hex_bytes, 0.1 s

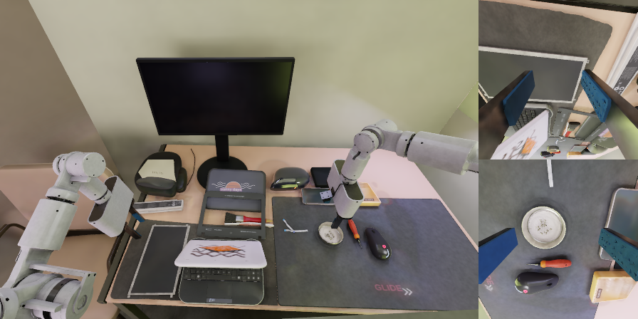R 317 678 453, 0 100 1, 3 -1 100, 93. L -345 697 408, 26 97 3, -9 0 100, 54. Base. Camera 788, 0 68 73, 100 0 0

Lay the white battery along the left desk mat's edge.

8008008008008008000218008008008008008006D48407FC800
